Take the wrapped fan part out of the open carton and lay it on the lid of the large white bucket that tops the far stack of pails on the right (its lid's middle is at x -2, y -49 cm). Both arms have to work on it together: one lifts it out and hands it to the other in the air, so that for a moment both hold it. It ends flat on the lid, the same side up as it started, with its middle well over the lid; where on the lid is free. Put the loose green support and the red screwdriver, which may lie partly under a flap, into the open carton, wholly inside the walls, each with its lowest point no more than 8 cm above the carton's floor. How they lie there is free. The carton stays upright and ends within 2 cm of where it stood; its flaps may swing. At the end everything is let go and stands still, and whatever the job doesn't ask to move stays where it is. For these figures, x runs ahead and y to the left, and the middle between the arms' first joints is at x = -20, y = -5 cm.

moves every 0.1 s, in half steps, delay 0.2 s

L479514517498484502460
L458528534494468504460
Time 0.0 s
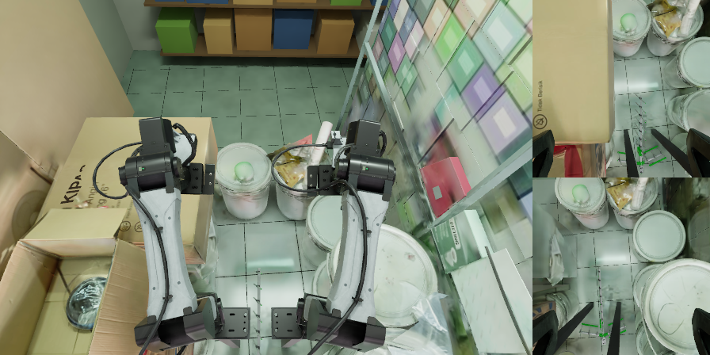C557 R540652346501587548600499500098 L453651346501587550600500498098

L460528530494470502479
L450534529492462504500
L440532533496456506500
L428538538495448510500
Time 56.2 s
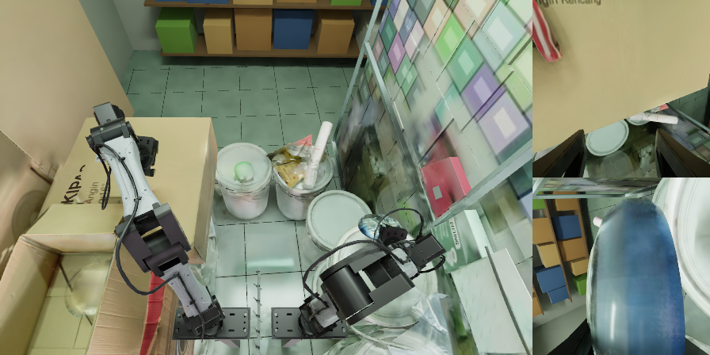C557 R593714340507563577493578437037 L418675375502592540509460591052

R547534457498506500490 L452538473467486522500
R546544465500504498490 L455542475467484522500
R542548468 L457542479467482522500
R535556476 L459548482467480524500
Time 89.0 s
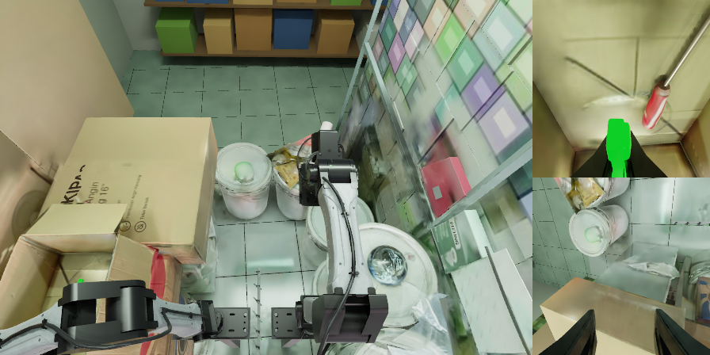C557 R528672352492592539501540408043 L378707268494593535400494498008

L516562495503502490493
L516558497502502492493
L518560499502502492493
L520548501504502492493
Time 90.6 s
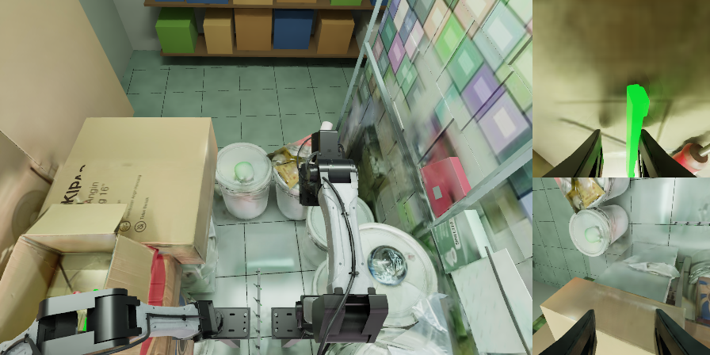C557 R528672352492592539501540408043 L381724267501593536400502500028

L476396495497498518500
L466402492495498524500
L466394492492498528500
L474392494494500526500
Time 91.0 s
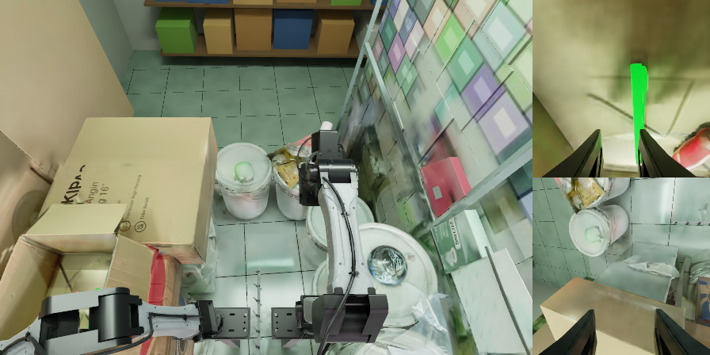C557 R528672352492592539501540408043 L384718268506592538400507500028

L478390497494500526500
L474382496494500532500
L478382499496498532500
L480388501496498530500
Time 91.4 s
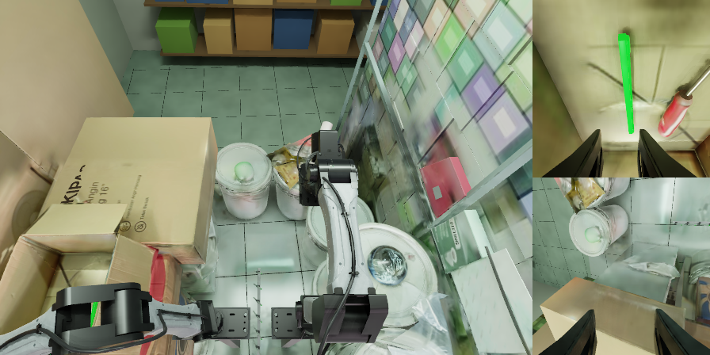C557 R528672352492592539501540408043 L383706268500593536400501500028

L480410501498500526500
L482420503499500522500
L486424505501500520500
L486422505501500522500
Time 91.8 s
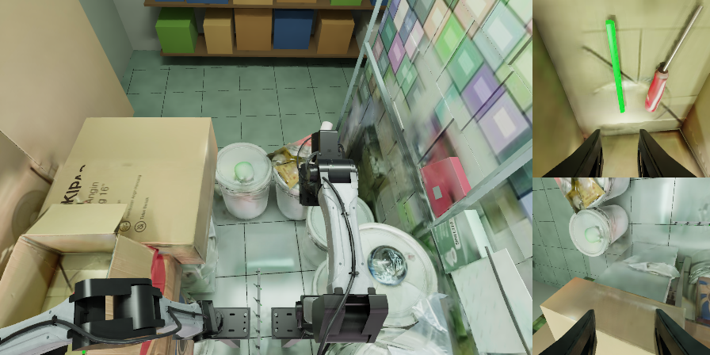C557 R528672352492592539501540408043 L382696267493594534400493500028

L486422505499500522500
L486426505499500522500
L488432505499500522500
L490436505501500520500
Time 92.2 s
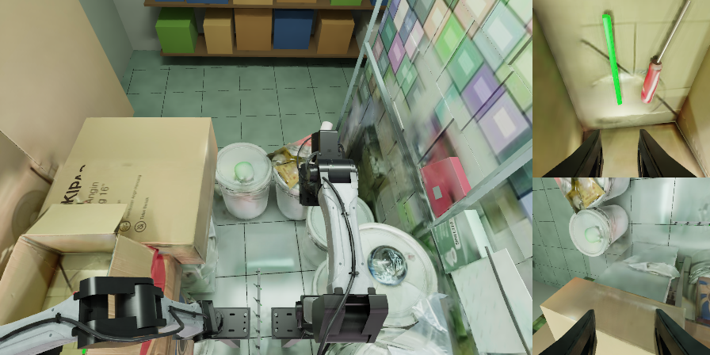C557 R528672352492592539501540408043 L381691267491594534400491500028

L492434508501500520500
L490434507501500520500
L490438505499500520500
L490444505499500518500
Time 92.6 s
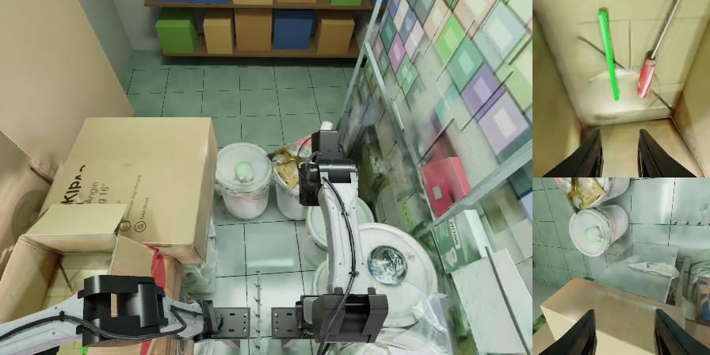C557 R528672352492592539501540408043 L381688267489593534401488500028

L492448506501500516500
L492450506501500516500
L492452506501500516500
L492454506499500516500
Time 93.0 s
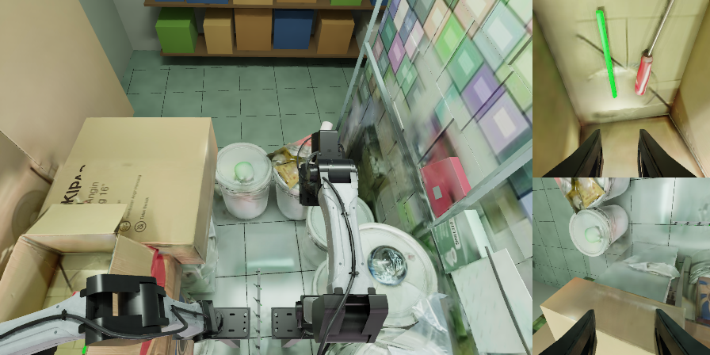C557 R528672352492592539501540408043 L380686267488593534401487500028

L494462506499500514500
L498476504500500508500
L500492504
hold
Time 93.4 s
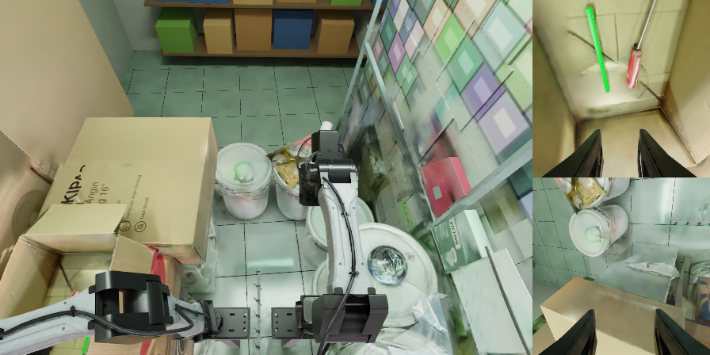C557 R528672352492592539501540408043 L380681267482593533402481500028

hold
hold
hold
hold
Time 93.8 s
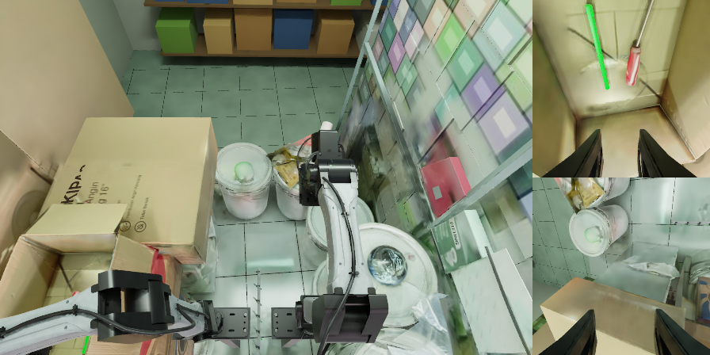C557 R528672352492592539501540408043 L380680268482592534402481500028

hold
hold
hold
hold
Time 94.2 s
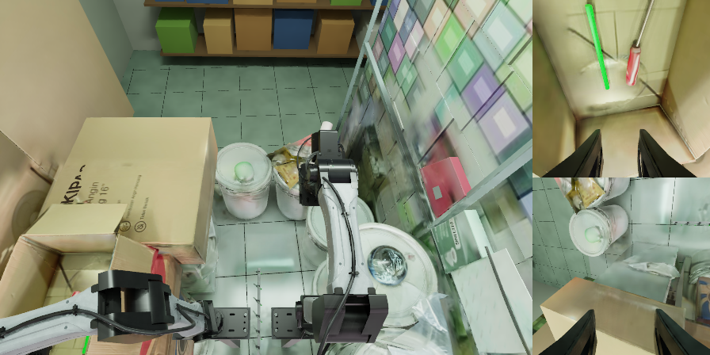C557 R528672352492592539501540408043 L380680268482592534402481500028

hold
hold
hold
hold
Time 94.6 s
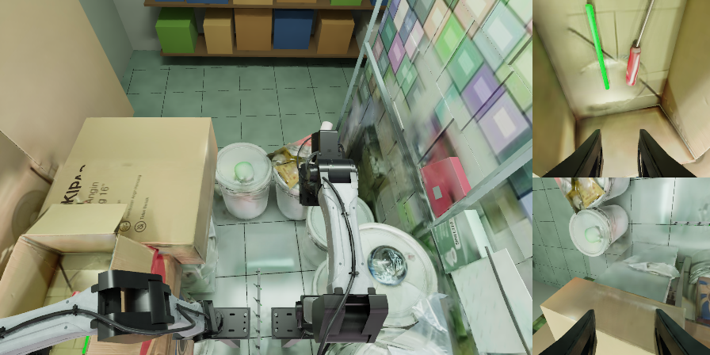C557 R528672352492592539501540408043 L380680268482592534402481500028

done
